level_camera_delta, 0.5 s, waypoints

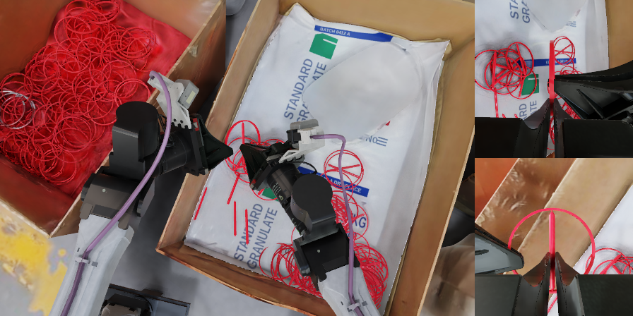R 18 720 148, -48 27 83, 79 54 29, 5. L -21 701 141, 74 50 44, 65 -69 -31, 3. Camera 1097, 0 98 17, 100 0 0

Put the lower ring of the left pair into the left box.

R543484469490499492495 L466479499499499500497
